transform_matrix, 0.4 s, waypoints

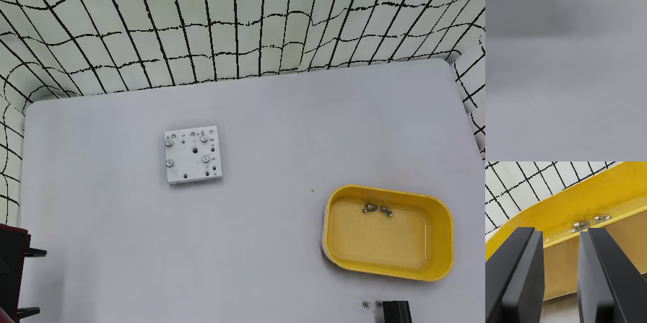R 291 -174 78, 100 -7 -7, -9 -89 -46, 14. L 378 433 132, 0 0 -100, 100 -2 0, 78. Camera 376 111 720, 30 -5 -95, -7 -100 3
right matrix: 0.030 -0.092 0.995 0.291 -0.460 -0.885 -0.068 -0.174 0.888 -0.456 -0.069 0.078; gripper: 0.014
left matrix: 0.016 1.000 -0.001 0.378 1.000 -0.016 0.002 0.433 0.002 -0.001 -1.000 0.132; gripper: 0.078

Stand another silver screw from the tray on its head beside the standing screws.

right matrix: 0.014 -0.179 0.984 0.303 -0.949 -0.313 -0.044 -0.182 0.316 -0.932 -0.174 0.100; gripper: 0.019
